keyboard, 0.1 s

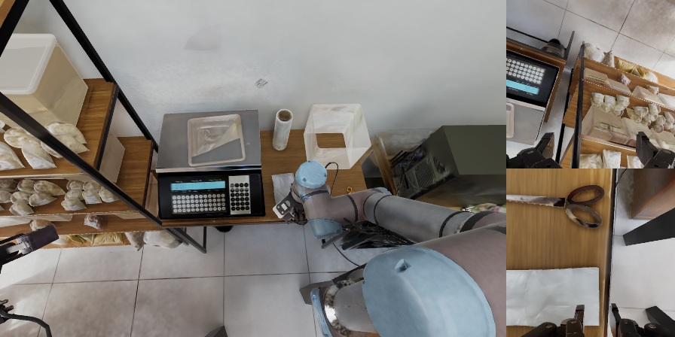R 151 922 277, -1 100 0, 9 0 -100, 30. L -410 482 85, -20 88 44, -92 -2 -38, 87. Camera 1018, 0 90 43, 100 0 0

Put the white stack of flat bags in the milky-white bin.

R> d1
